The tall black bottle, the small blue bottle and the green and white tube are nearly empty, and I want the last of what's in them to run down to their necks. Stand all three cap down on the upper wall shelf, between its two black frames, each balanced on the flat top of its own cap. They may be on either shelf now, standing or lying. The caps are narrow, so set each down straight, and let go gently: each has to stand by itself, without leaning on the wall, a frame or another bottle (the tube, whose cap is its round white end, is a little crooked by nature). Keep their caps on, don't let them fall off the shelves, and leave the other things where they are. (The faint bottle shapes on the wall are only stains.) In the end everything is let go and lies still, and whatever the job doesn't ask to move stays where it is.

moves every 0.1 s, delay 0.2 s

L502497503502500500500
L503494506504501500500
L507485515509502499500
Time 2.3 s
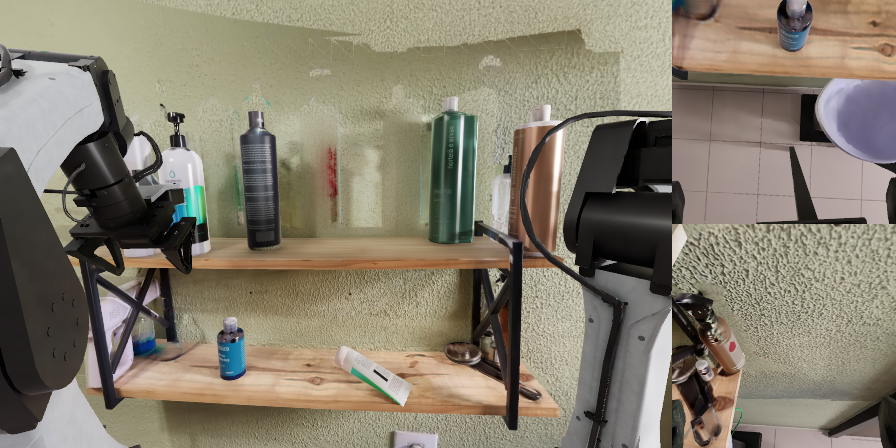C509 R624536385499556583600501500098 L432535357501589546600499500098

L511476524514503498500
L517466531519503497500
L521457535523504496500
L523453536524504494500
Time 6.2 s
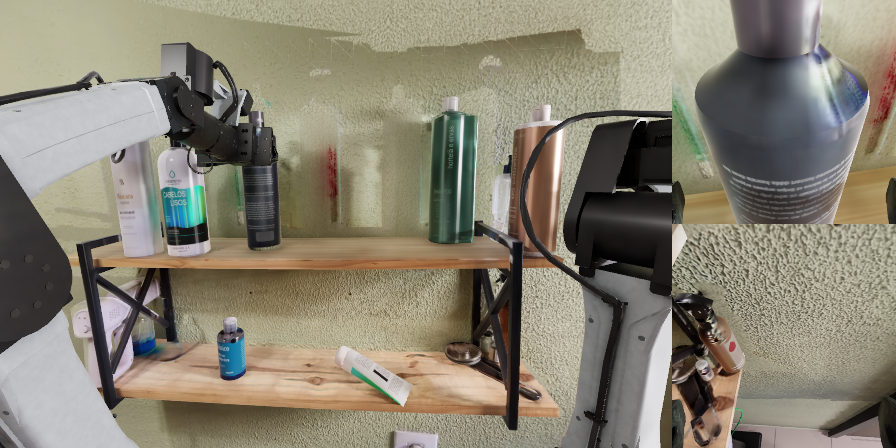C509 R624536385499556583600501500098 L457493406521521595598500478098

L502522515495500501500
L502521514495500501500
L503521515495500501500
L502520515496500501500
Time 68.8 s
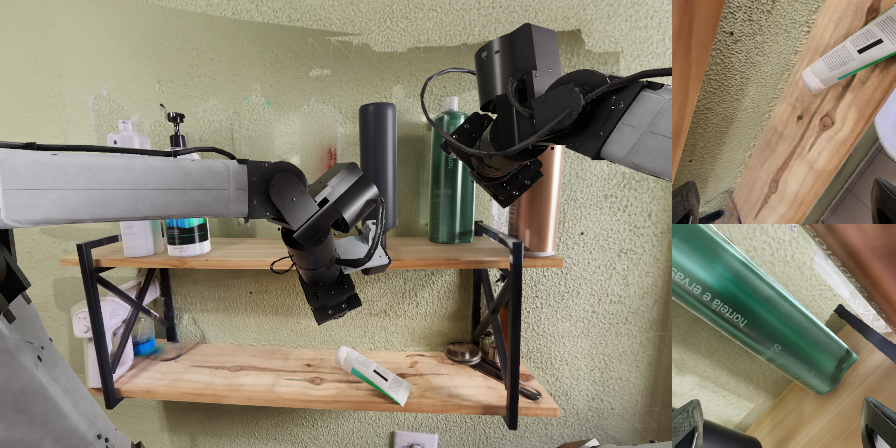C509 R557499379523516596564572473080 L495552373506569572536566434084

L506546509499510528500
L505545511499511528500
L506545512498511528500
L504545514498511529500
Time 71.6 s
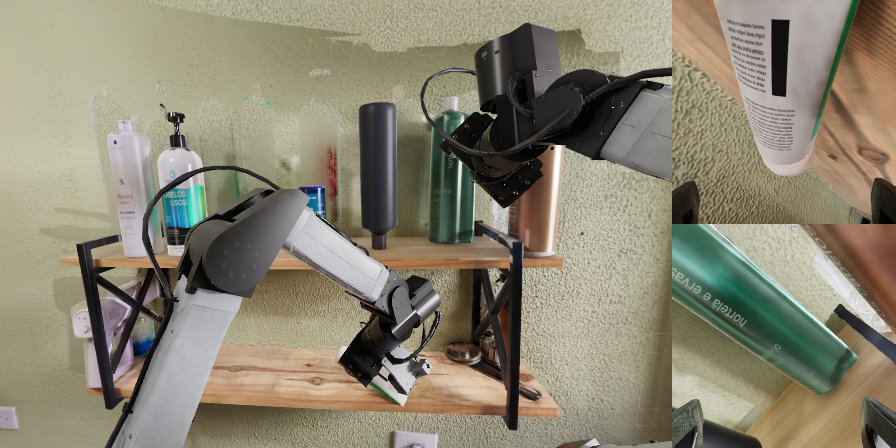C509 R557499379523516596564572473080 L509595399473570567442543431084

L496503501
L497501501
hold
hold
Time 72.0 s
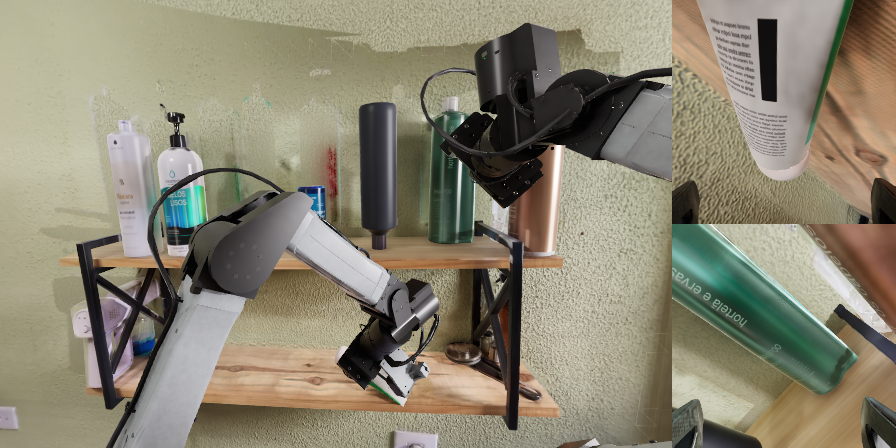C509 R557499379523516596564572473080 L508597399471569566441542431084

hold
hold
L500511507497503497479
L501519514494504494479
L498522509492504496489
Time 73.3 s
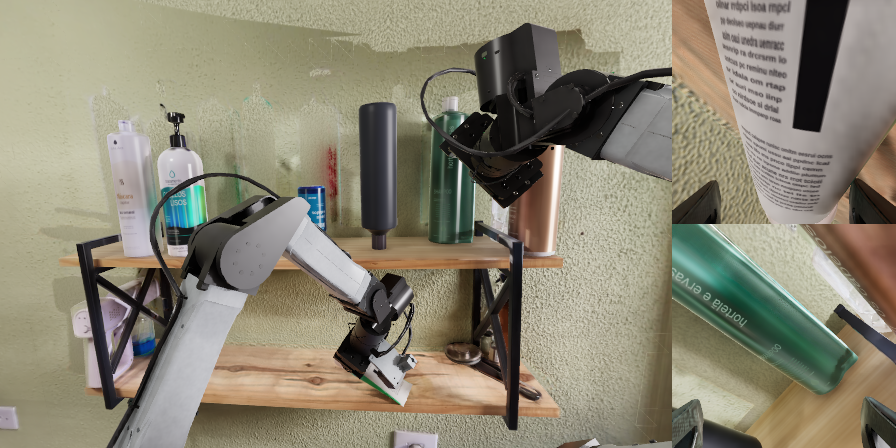C509 R557499379523516596564572473080 L506603409482576563443544430063

L502518497493505496500
L502518497493505496500
L502516496493504496500
L502514494494504497500
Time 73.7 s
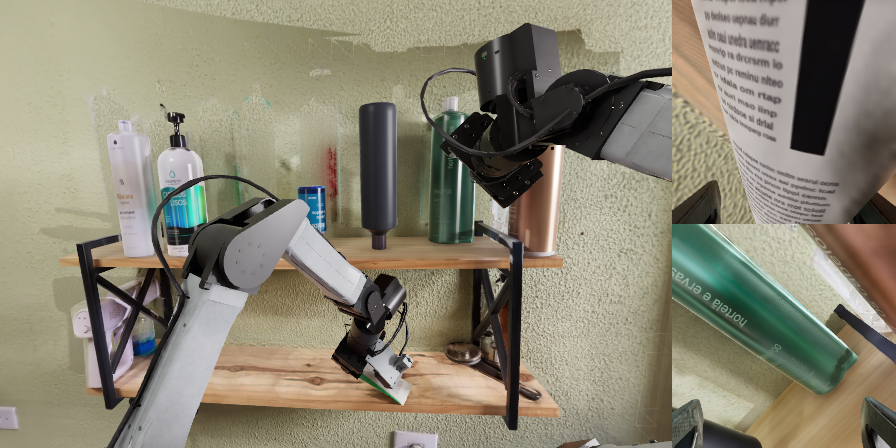C509 R557499379523516596564572473080 L506605411485578561443544431063

L503511492495503498500
L503510492495503498500
L502510492496503498500
L502509492496502499500
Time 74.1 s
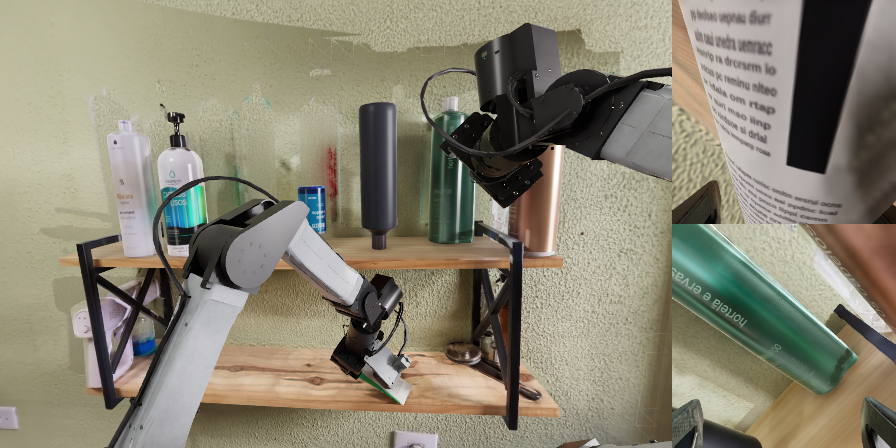C509 R557499379523516596564572473080 L505607412487579560443543431063

L502507494497502499500
L502505495497501499500
L501506495497501499500
L502505495497501499467
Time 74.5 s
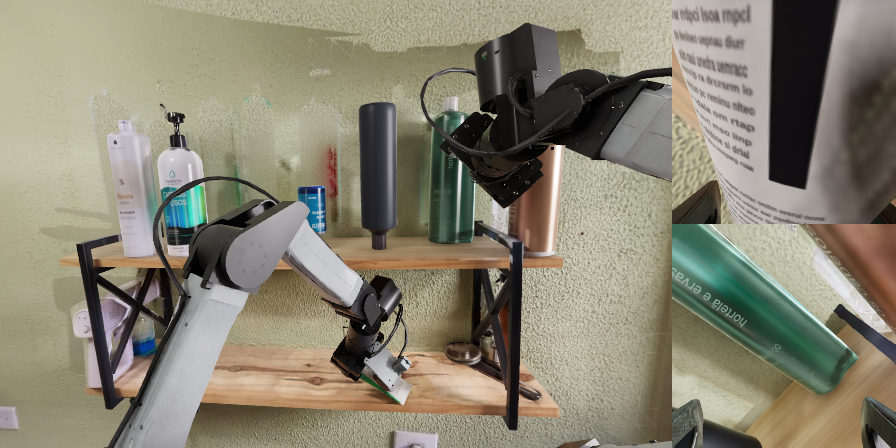C509 R557499379523516596564572473080 L506608411488580559442543431063

L502505495497501499467
L501504496498501499484
L501503496498500500485
L501503496499500500486
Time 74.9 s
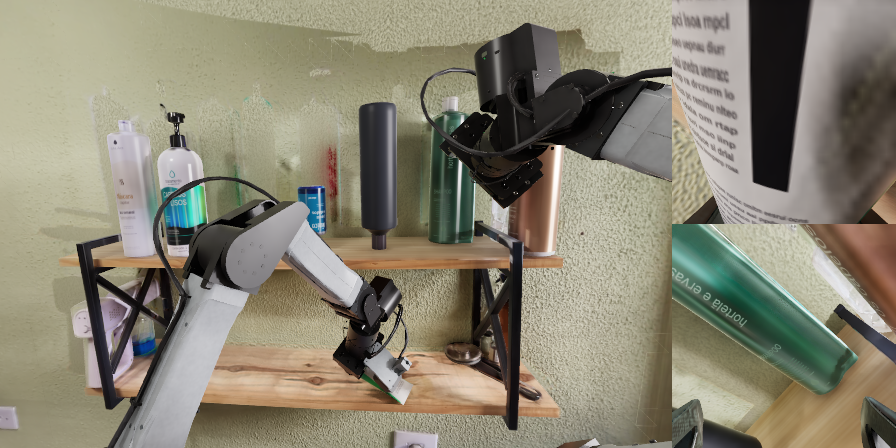C509 R557499379523516596564572473080 L506608411489581558442542431045

L501503497499500500486
L500503497
L499503498
L499503498
L499502498
L498496496500500501490
L497490495502500501490
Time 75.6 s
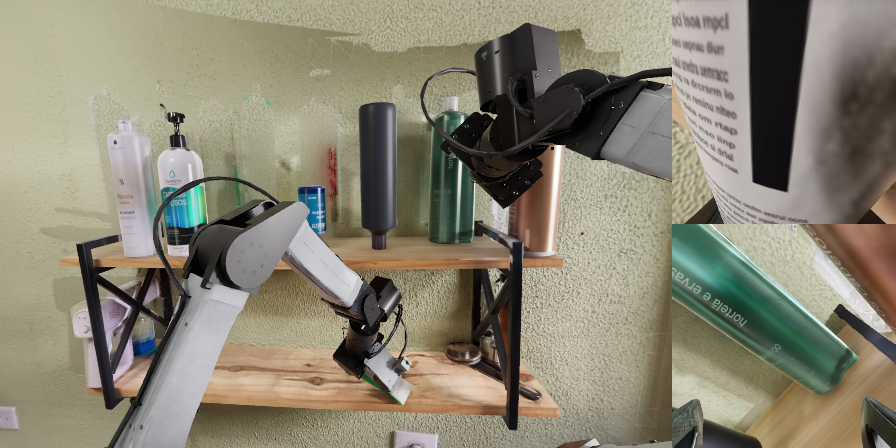C509 R557499379523516596564572473080 L506608411489581558442543430044

L498484491
L498480486
L500481490503500501490
L503481496504500500490
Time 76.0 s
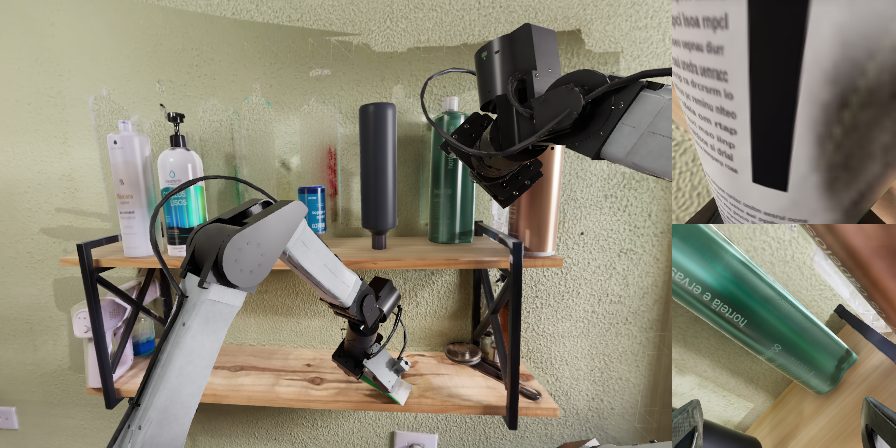C509 R557499379523516596564572473080 L505608409489581557443542430044

L503480502505500499490
L503480503505500499490
L503480503505500499490
L504480503505500499490
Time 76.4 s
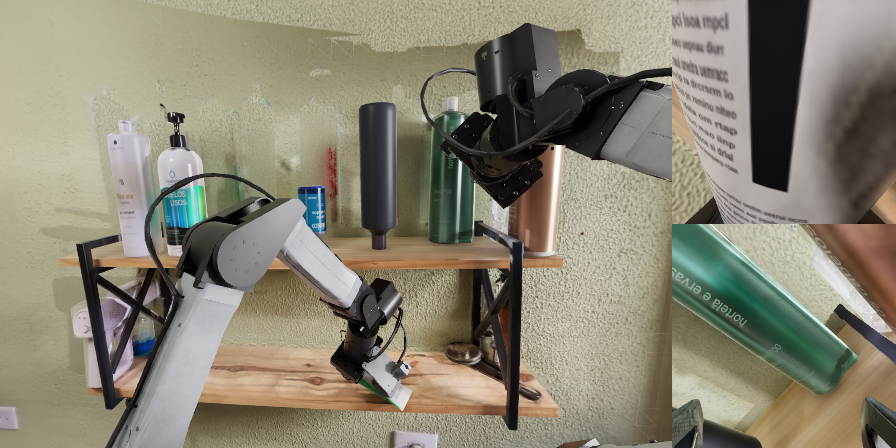C509 R557499379523516596564572473080 L504608407488582556442540429044

L503481504505500499490
L504482506506500498490
L502484507505499499490
L501488506504499499490
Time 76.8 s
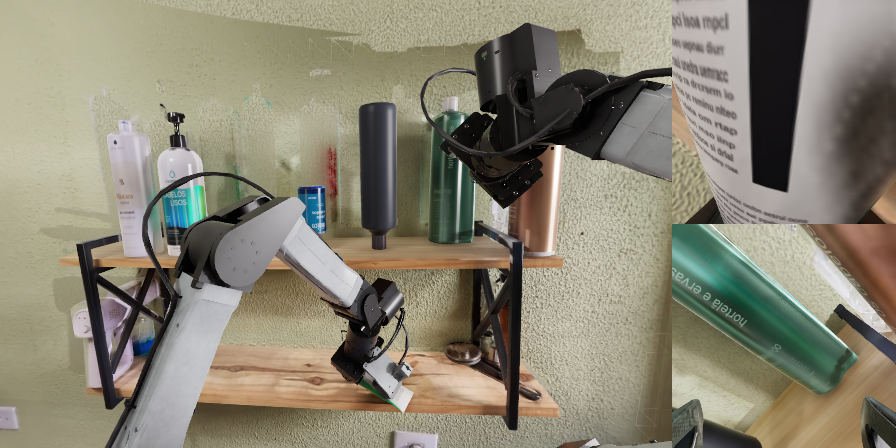C509 R557499379523516596564572473080 L505607405488582555441539429044

L500493506503499500490
L501495505
L501495505
L502495504
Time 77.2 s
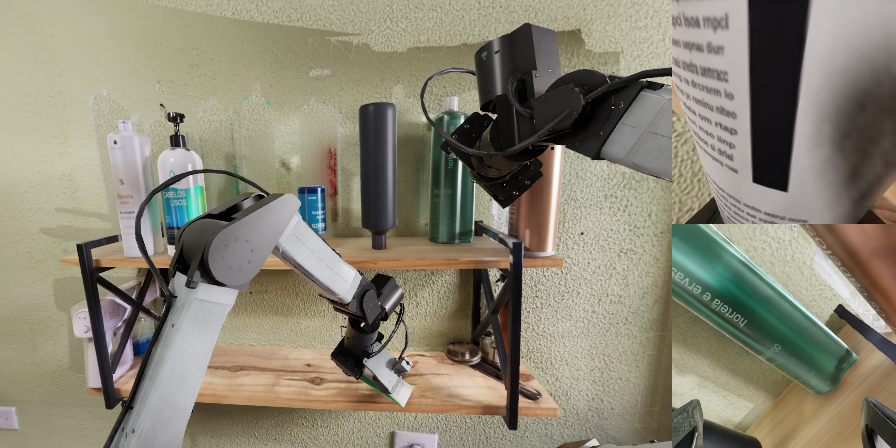C509 R557499379523516596564572473080 L505605406488581557442541430044

L502496504
L503496504
L503496503
L502497503
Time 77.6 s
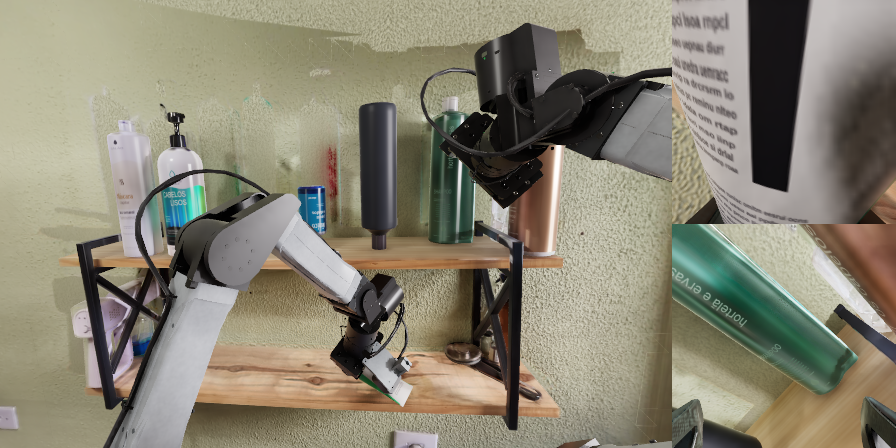C509 R557499379523516596564572473080 L504605406487581558442541430044

L501499502
hold
hold
hold
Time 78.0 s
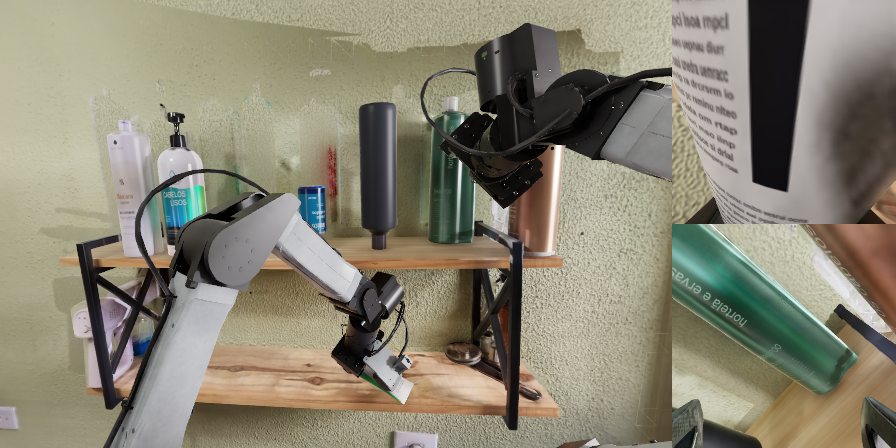C509 R557499379523516596564572473080 L505604407488580558442542430044

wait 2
L499500495501499499490
L498499490502498498490
L493496476505495496490
L488497462506491494490
L482492452506488491490
L477486452507485487490
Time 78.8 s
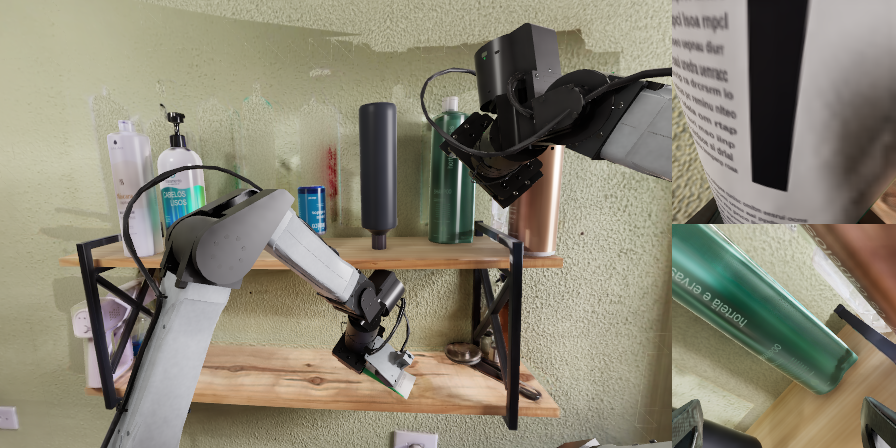C509 R557499379523516596564572473080 L506600404491577563445549432044

L473477457507484483490
L473472463507483481490
L472470468505484480490
L470472469503485480490
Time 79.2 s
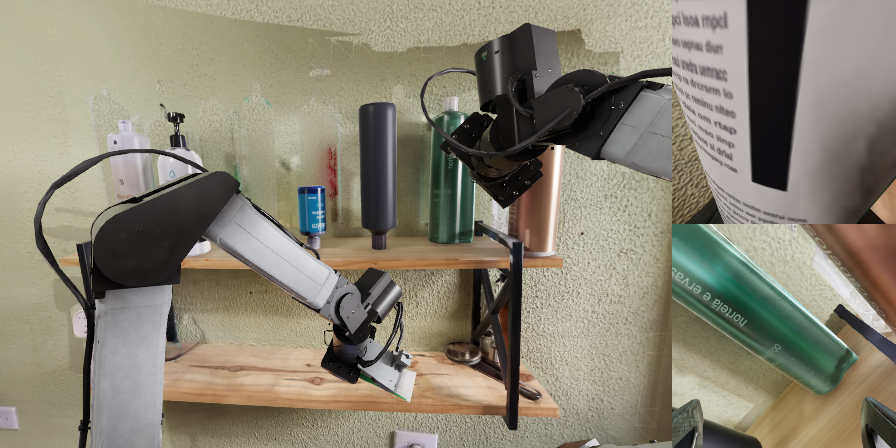C509 R557499379523516596564572473080 L501591390495572569460562433044

L470473472501487480490
L472473474500488479490
L474473477499490479490
L474475479498491478490
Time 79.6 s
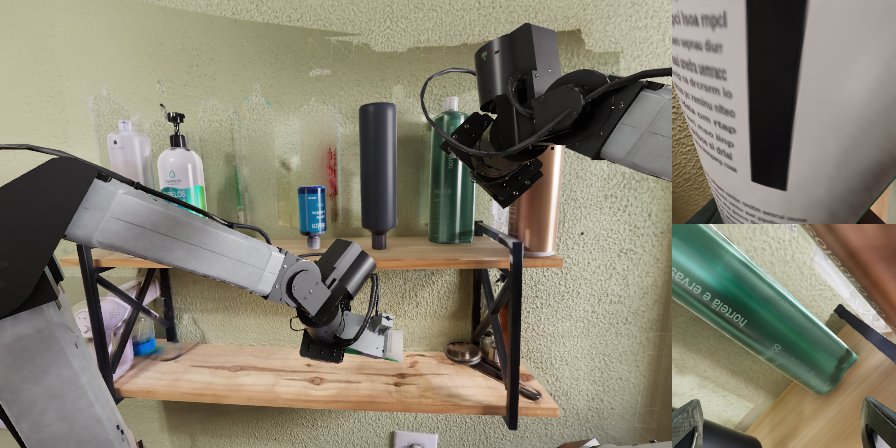C509 R557499379523516596564572473080 L493574382503566575486575435044

L475477481497492478490
L476477484496492478490
L480475487496492478490
L483470491497493476490
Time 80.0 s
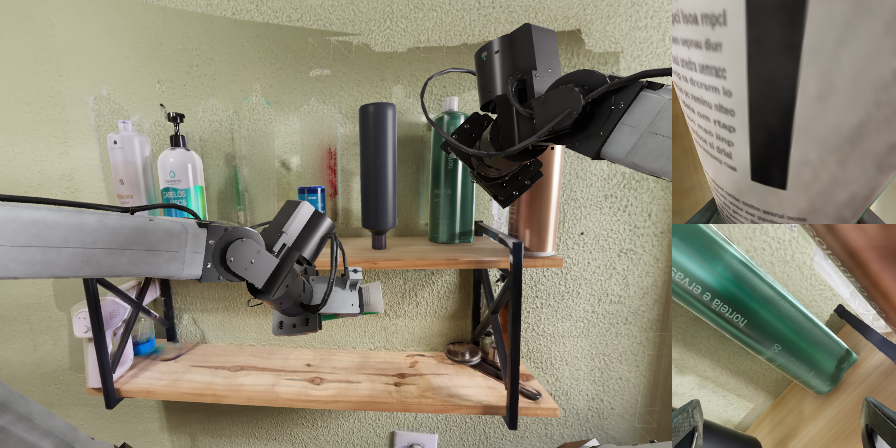C509 R557499379523516596564572473080 L484559376511560580510579439044

L485462495499493474490
L485460497500494474490
L487463499499494475490
L489466501498495476490
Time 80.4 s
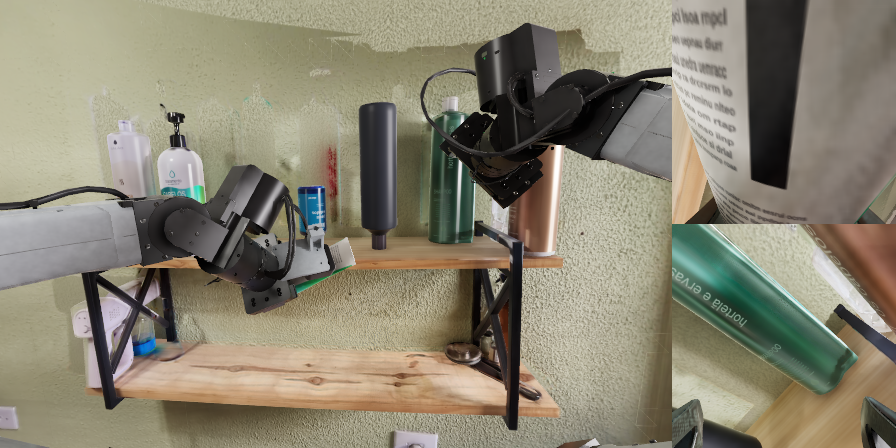C509 R557499379523516596564572473080 L475545373516553583535576445044

L491469505498496476490
L492470509498496475490
L494472514498497475490
L495473518499497474490
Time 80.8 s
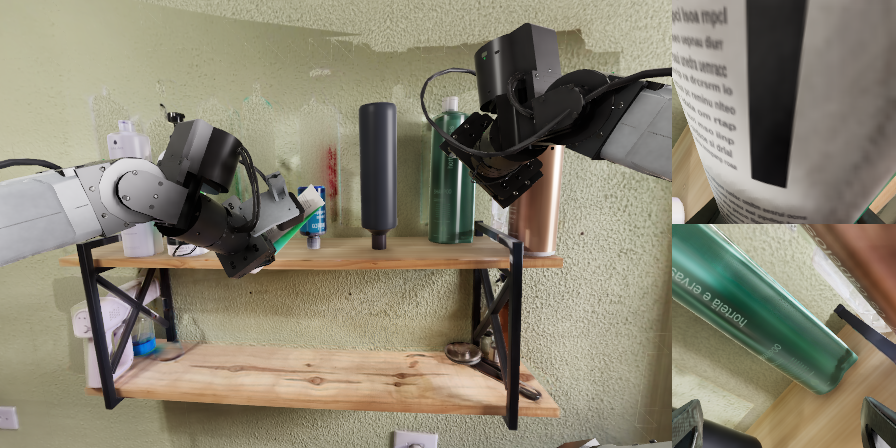C509 R557499379523516596564572473080 L467531374519544588558567454044

L496475525500498473490
L496480531499499473490
L497491538497500474490
L497496540497501474490
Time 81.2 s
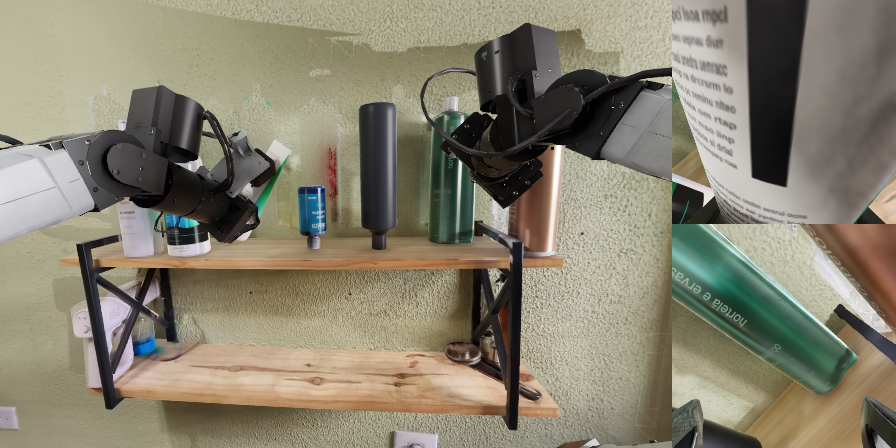C509 R557499379523516596564572473080 L460517379519532593577553466044

L501502530496503479490
L500505531496503480490
L497506536497503479490
L497506533498503481490
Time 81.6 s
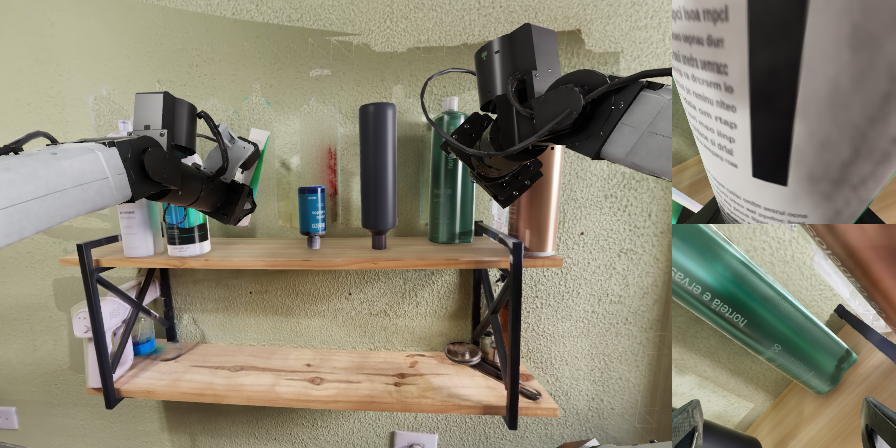C509 R557499379523516596564572473080 L455514390520526594589536471044

L498517532495503483490
L500522529495504485490
L499527528494503486490
L500533525493503488490
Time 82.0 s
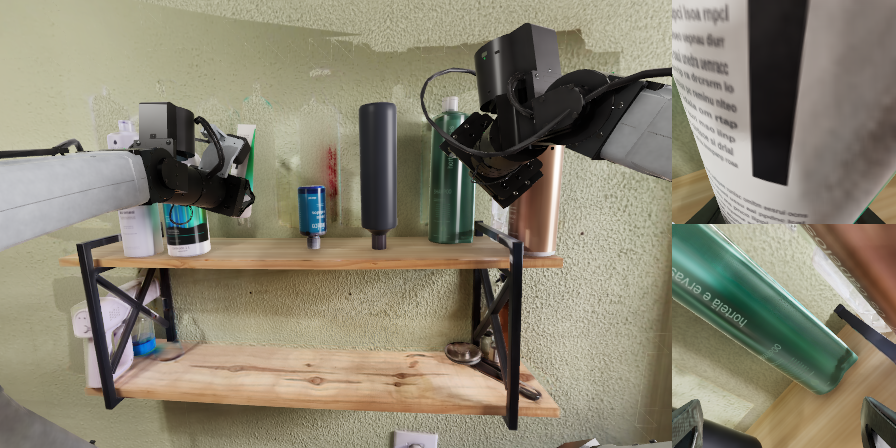C509 R557499379523516596564572473080 L452512400522518596594523474044

L500536523492503489490
L501533517491503492490
L503533513491504494490
L504533511492504496490
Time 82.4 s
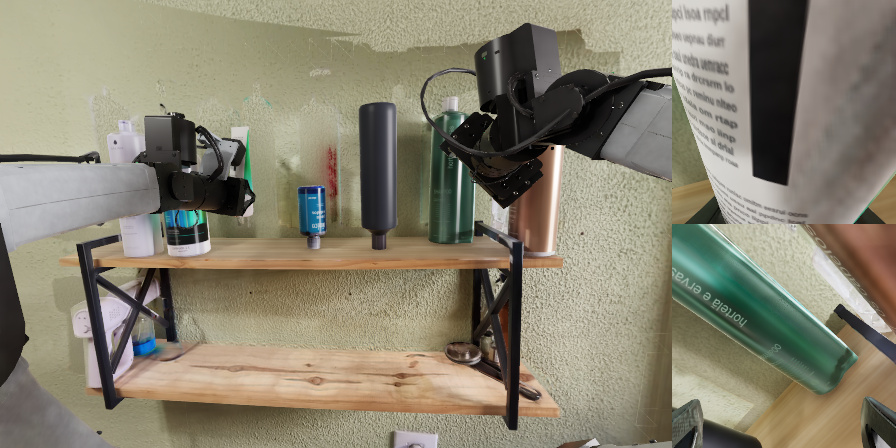C509 R557499379523516596564572473080 L450513406523514596596515475044

L504535511493504496490
L504537511492503497490
L504537511492503497490
L504536511492503497490
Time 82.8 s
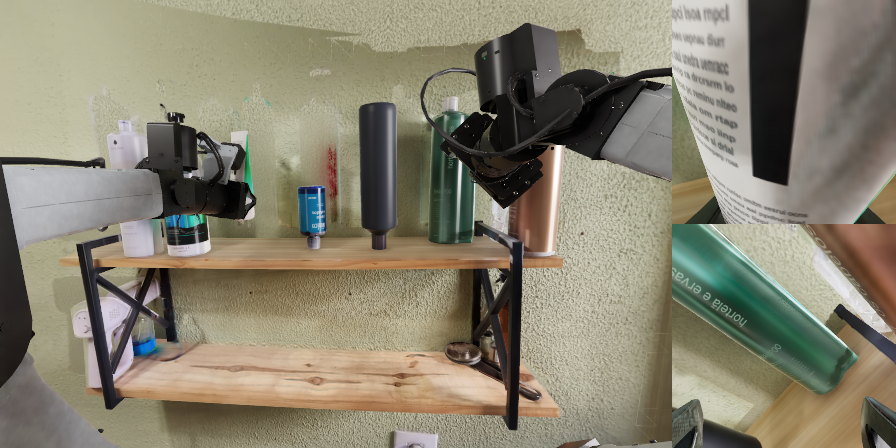C509 R557499379523516596564572473080 L450515407524513596596513474044

L504533510493503498490
L504531509492503498490
L504528508493503498490
L504527507493503498490
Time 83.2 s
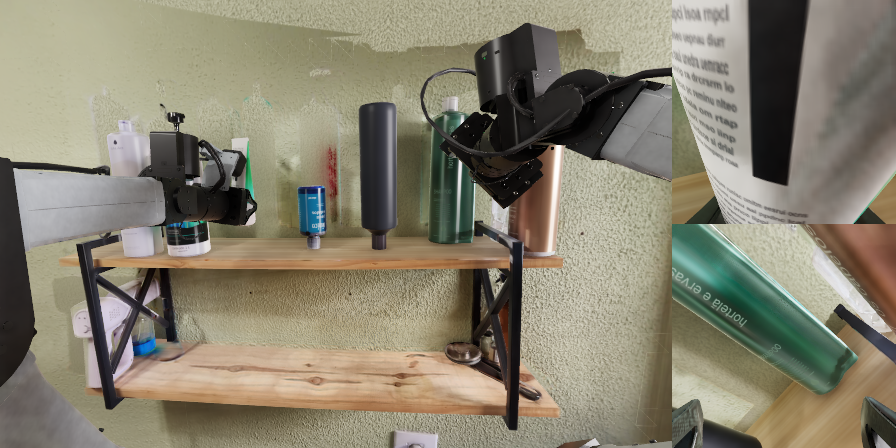C509 R557499379523516596564572473080 L450517408524514596596512474044

L504527507493503498490
L504527507493503498490
L504523506494503498490
L503513503496502498490
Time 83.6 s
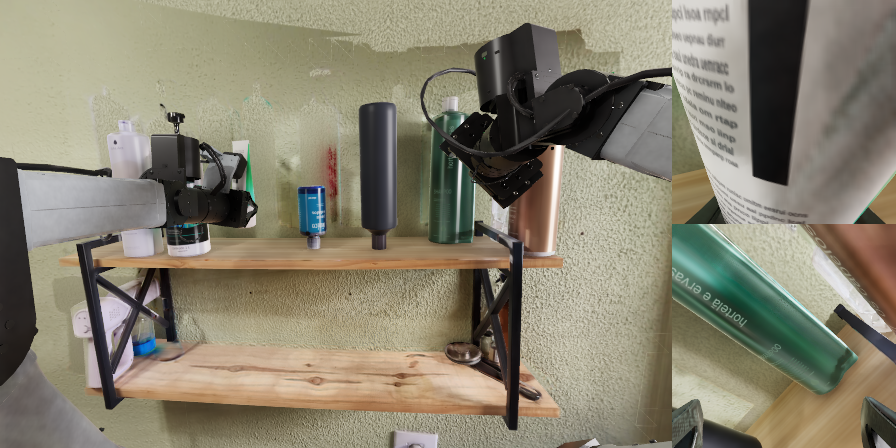C509 R557499379523516596564572473080 L451520408524515596596511474044

L502503501
hold
hold
hold
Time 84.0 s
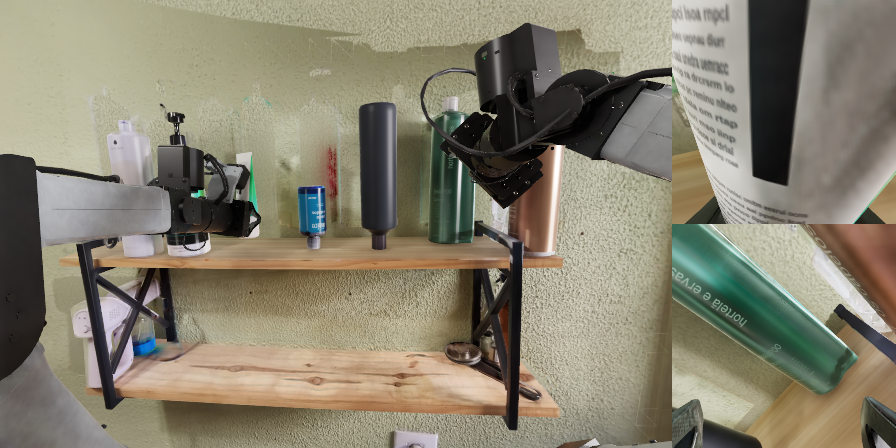C509 R557499379523516596564572473080 L452524409527519594595508471044

hold
L499502500
L498505500
L498506500499500501490
L498510499
L499511499498500501490
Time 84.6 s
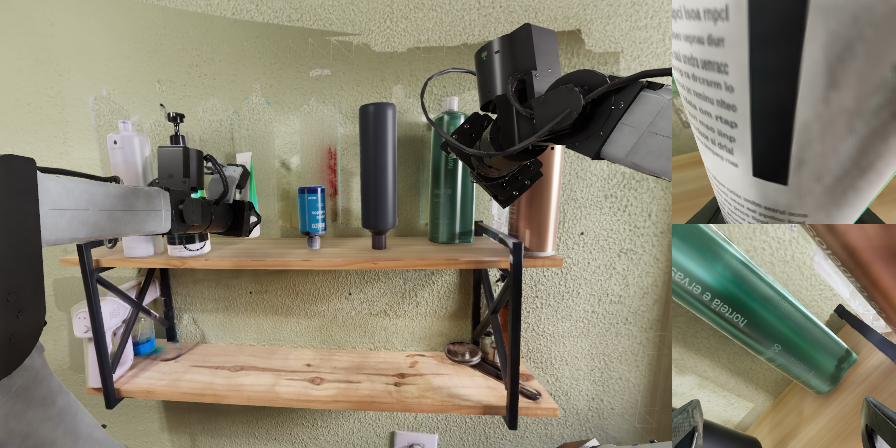C509 R557499379523516596564572473080 L452524410527519594595508471044

L499511499
L498509499498500501490
L498509499
L498509499
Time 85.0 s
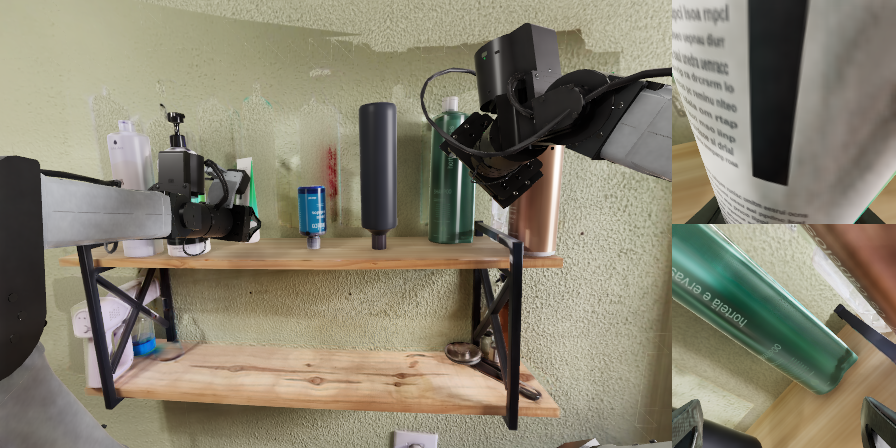C509 R557499379523516596564572473080 L451527409527521594595507471044

L499510499
L499508499
L499508499
L499508499
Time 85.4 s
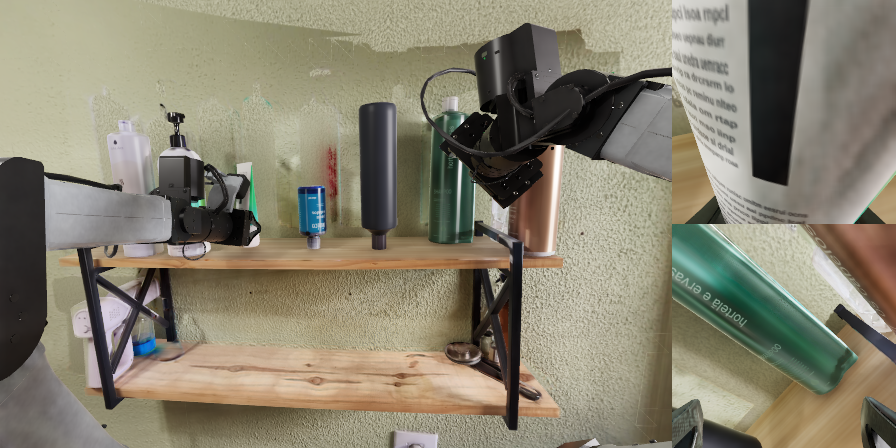C509 R557499379523516596564572473080 L451530409527522594595507471044

L499507499
L499507498
L499507498
L499509498
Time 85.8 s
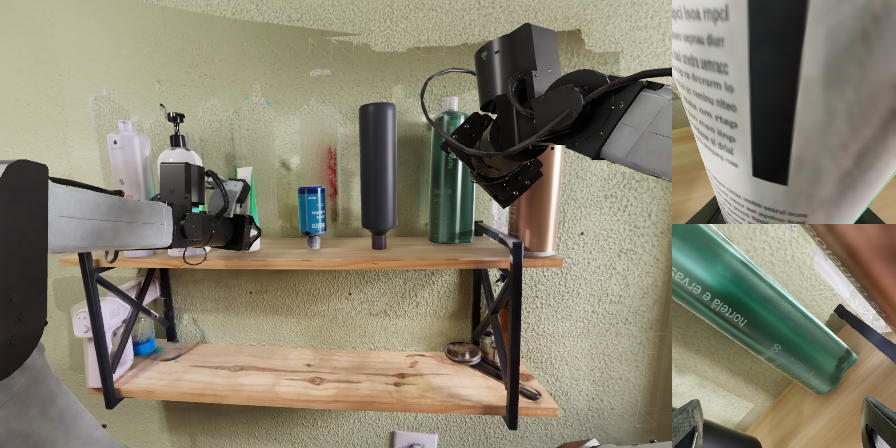C509 R557499379523516596564572473080 L451531410527522594595507471044

L500500500500500500490
hold
hold
hold
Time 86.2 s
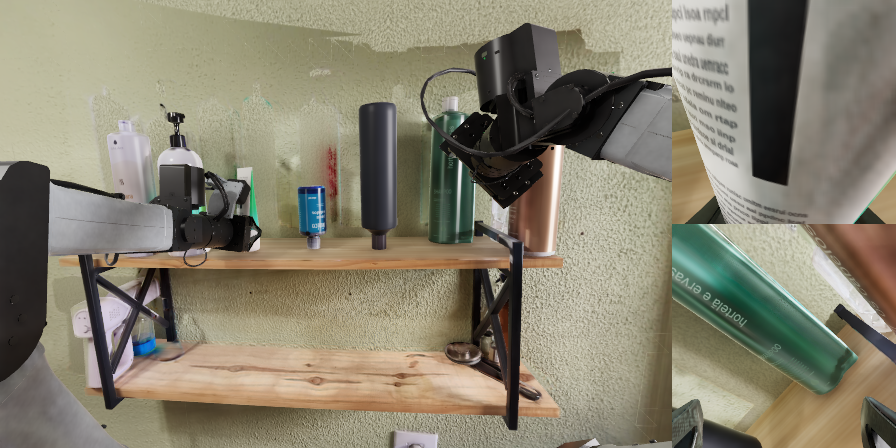C509 R557499379523516596564572473080 L451532410527520594595507471044

L500500500500500500528
L500500500500500500528
L500500500500500500518
hold
hold
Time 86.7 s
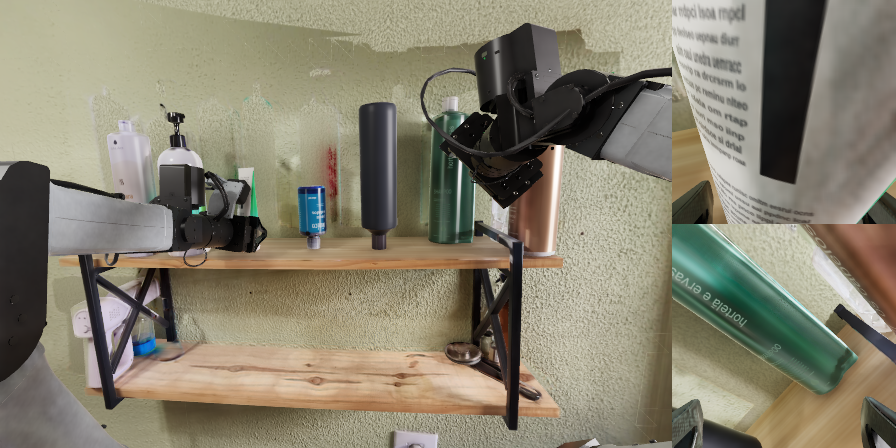C509 R557499379523516596564572473080 L451532410528520594595507471070

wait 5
L499500498
L498499496
L497497490
L496495484
L494490475
L494489470
L496494478
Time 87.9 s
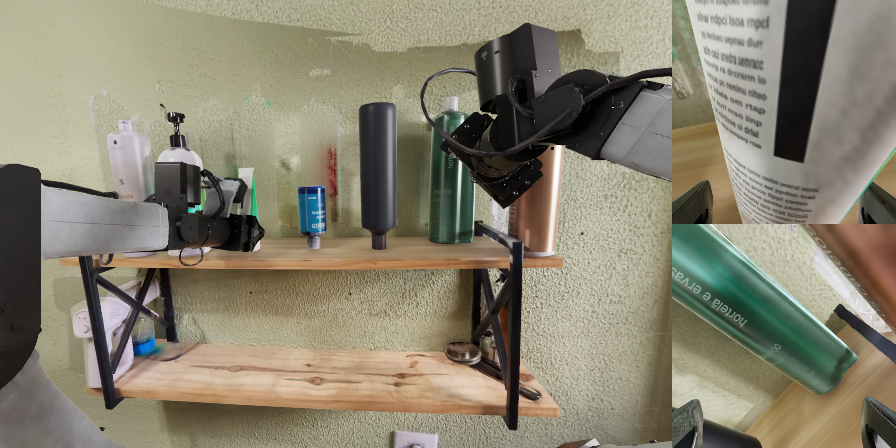C509 R557499379523516596564572473080 L450530407527520594595507471070

L496490476
L494490472
L495483473
L498474477504502502500
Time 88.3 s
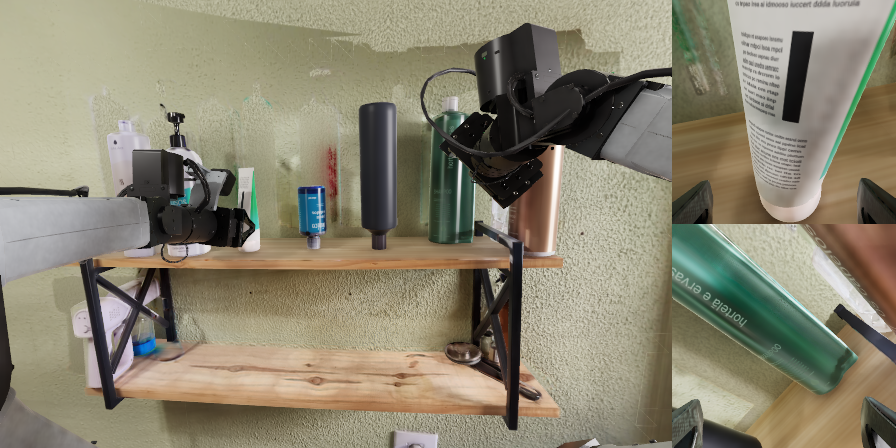C509 R557499379523516596564572473080 L448527399526521594596505472070

L501480486504502503500
L501490493502502502500
L501496497
L501497498
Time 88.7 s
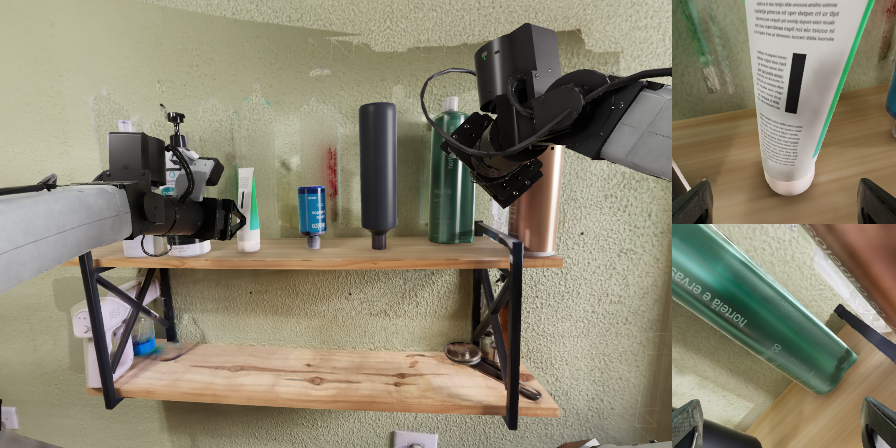C509 R557499379523516596564572473080 L446522393527520594596505472070

L501497498
L500497498
L500497498
L500497499
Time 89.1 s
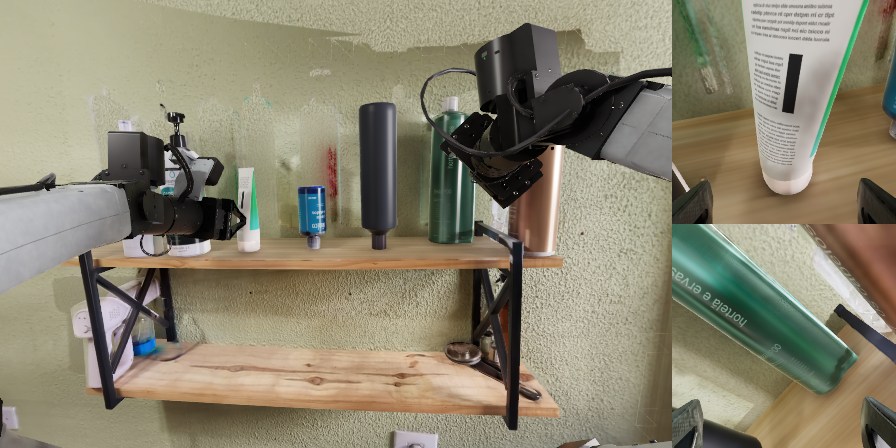C509 R557499379523516596564572473080 L446522392528520594596505471070

L500498499
hold
hold
hold
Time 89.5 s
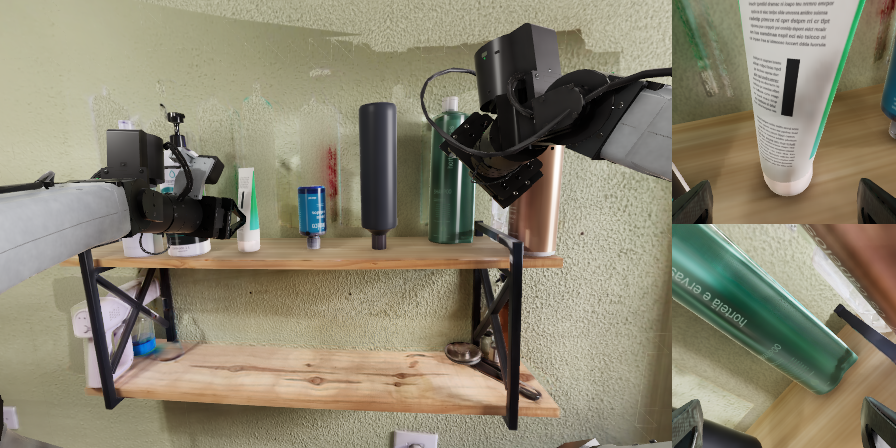C509 R557499379523516596564572473080 L446522392528520594595507470070

hold
hold
hold
hold
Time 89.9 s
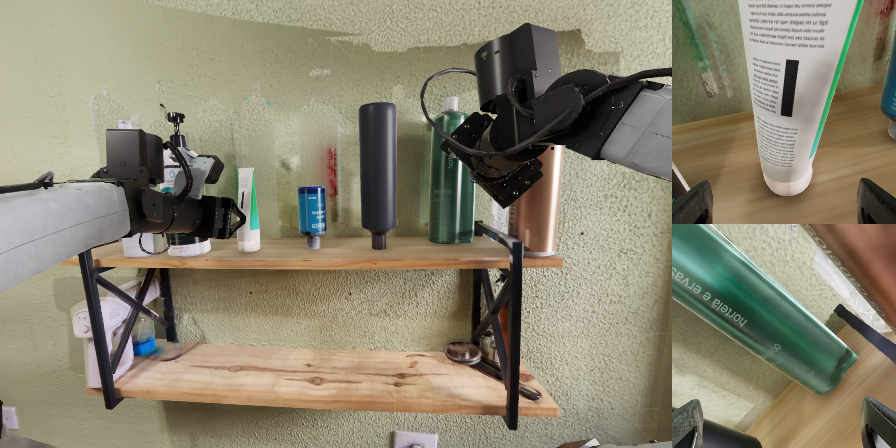C509 R557499379523516596564572473080 L447521392528520594595507470070

hold
hold
hold
hold
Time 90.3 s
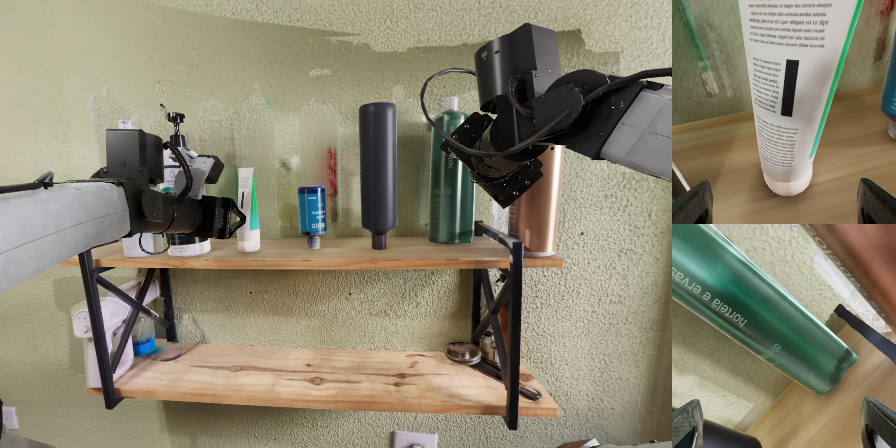C509 R557499379523516596564572473080 L446521392528520594595507470070

hold
hold
hold
hold
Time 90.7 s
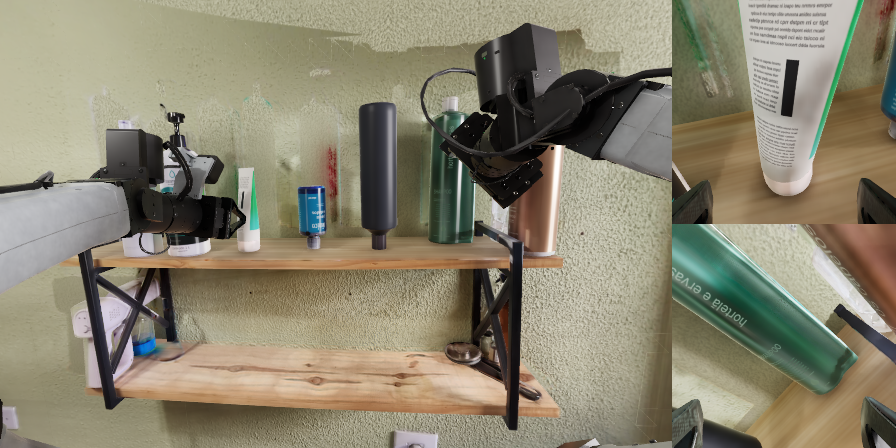C509 R557499379523516596564572473080 L446521392528520594595507470070

done
